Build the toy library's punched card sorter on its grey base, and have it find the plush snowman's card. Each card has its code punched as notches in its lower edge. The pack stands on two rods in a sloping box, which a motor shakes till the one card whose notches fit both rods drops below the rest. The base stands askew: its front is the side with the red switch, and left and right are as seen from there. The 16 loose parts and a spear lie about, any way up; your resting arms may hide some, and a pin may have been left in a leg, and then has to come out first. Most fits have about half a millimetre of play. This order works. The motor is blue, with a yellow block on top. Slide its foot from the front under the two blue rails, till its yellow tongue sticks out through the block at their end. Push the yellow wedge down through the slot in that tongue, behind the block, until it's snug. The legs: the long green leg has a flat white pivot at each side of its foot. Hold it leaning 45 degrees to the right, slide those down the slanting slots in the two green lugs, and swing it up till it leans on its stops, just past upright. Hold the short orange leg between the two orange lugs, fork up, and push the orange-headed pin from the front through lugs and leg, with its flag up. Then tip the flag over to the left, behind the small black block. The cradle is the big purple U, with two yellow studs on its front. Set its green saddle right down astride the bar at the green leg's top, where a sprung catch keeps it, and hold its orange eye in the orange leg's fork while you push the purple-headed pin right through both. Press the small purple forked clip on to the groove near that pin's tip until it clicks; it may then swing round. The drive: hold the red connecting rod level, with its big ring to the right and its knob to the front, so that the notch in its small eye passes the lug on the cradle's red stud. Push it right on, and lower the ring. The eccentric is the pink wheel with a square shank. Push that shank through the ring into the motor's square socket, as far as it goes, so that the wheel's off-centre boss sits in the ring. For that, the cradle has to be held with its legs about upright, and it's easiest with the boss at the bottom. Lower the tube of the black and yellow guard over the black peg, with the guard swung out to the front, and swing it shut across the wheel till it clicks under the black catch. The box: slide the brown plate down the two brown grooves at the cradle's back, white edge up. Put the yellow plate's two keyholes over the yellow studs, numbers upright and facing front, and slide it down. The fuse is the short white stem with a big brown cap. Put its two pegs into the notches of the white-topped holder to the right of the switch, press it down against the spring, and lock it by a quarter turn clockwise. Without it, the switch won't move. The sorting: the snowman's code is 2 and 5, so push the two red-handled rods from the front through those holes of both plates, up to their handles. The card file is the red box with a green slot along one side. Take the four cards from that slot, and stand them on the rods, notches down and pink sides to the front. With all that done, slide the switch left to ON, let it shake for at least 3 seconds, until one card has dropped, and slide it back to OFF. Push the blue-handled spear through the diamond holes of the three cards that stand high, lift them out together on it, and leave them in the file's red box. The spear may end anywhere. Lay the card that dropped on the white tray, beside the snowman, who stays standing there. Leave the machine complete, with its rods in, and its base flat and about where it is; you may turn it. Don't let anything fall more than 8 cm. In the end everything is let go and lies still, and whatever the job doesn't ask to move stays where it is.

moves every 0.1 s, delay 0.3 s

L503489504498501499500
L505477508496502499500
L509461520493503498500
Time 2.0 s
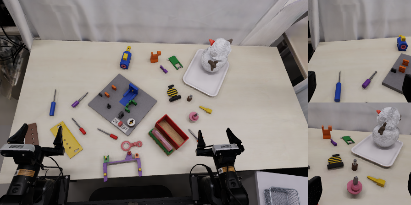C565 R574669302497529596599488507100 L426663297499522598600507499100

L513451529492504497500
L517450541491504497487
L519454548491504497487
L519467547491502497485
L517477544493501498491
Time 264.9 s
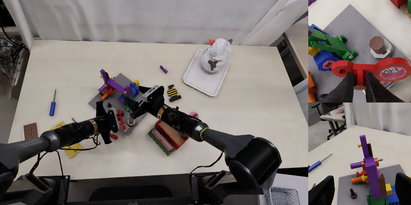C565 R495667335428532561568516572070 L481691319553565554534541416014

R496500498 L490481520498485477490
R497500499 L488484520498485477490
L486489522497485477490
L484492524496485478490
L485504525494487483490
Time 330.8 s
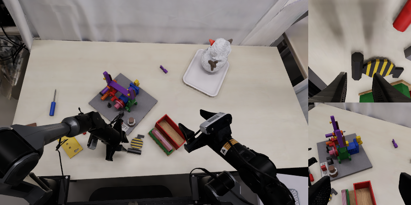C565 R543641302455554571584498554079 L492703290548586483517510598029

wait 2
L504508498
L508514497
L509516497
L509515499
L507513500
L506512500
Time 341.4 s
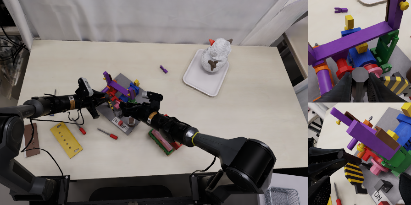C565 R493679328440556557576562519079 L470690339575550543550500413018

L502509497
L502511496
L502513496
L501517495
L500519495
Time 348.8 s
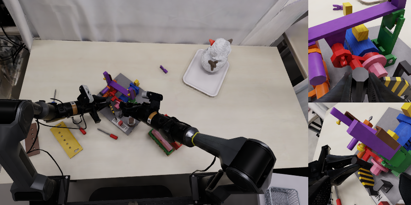C565 R493679328440556557576562519079 L471699338579543544549500413018

L500500500500492499490
L500500501500487499490
L501500500500483500490
L500500500500480500490
L500500501500479500490
L500500501500482500490
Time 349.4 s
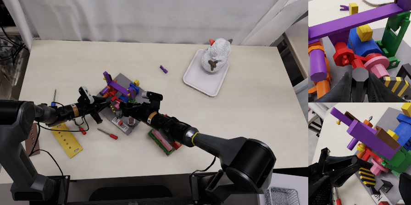C565 R493679328440556557576562519079 L471699339573542554560499420018

L501500500500484500490
L501500500500486500490
L501500500500488500490
L501500500500493500490
L501500500500497500490
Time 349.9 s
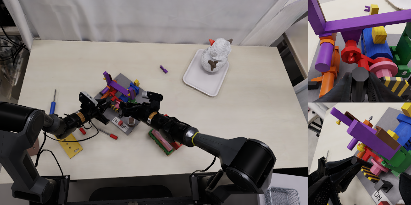C565 R493679328440556557576562519079 L471699339555542572580499440018

hold
hold
hold
L501500500499499500514
L501500500499499500512
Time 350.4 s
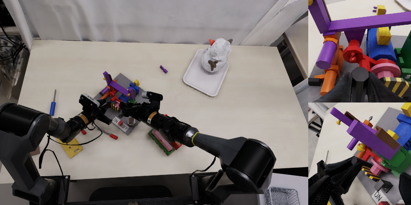C565 R493679328440556557576562519079 L471699338552542574582500443018

L501500500499500500509
hold
hold
hold
hold
hold
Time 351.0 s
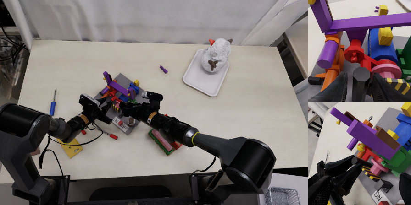C565 R493679328440556557576562519079 L471699339551542575583499444028

hold
hold
R503494509501501499500 L493496492
R506488519503503499500 L487492484500499500500
R510477533505505498500 L479482482500497503500
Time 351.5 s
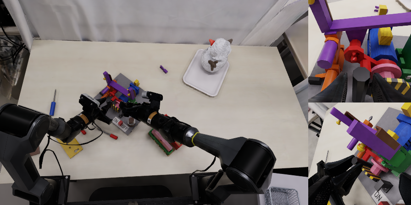C565 R493679328440556557576562519079 L471699339551543574583499444028

R514468544507506498500 L473474486501495505500
R517469546507506496493 L475468498502493507500
R518474544506506495493 L480468505502492508500
R518479542505504493500 L483469510502491508500
R513488528502503495500 L488478510501493504500
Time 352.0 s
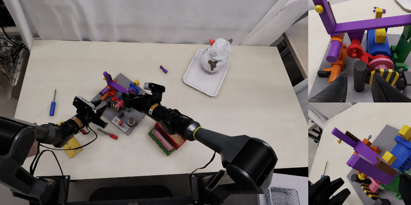C565 R496672340444554563579558520076 L465691333549544575583505444028

R514495528501501493488 L488475507501492503500
R516500532501500490488 L488469504501492502500
R520501539502500487494 L486462504501491503500
R521505540502498485489 L486459499500490501500
R521509538501496484489 L486459493499491500500
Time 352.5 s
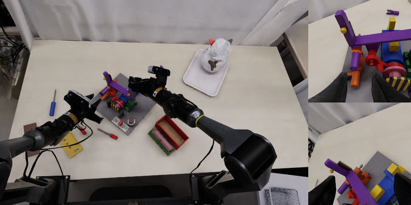C565 R503668355452556568585548520061 L459679335537548580586514452028

R520512534500495484494 L486461490499491499500
R520515532499494485489 L487462485498492498500
R520516530498494487489 L489463480497493497500
R520516529498493487495 L490464477497494496500
R520517527497492488489 L492467472497496495500
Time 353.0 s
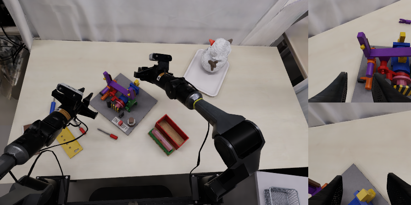C565 R510673368461564566592530526046 L455664332527549583590517461028

R520518526497491489489 L492469469496497494500
R520519525497490490495 L493471467496498494500
R520521524497488490500 L495474465495499494500
R521522524498487490500 L496476463495500494500
R519519521498488492500 L497480466496500494500
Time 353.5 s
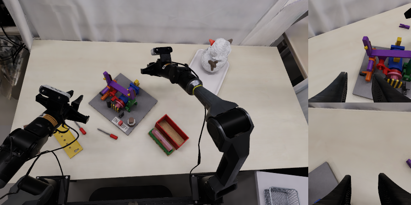C565 R517683379466573559592514537030 L450651320525551582593512465028

R520520520498487493500 L498484470496501494500
R521520519498486494500 L499488474497501495500
R519518517499486495500 L499489478498501496500
R517515514499487496500 L501493487499501496500
R514511512500489498500 L501495495500500497500
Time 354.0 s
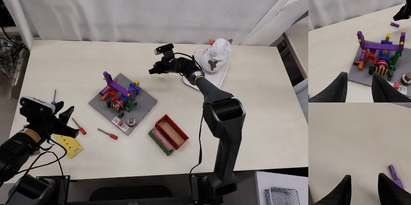C565 R526695388466579550585503553030 L448643306528554580593506463028

R511508510500490499500 L502496499
R510506508500492500500 L503496500
R507502506500494500500 L503496500
R506500505500495501500 L502496500
R505499505501495501500 L502496501
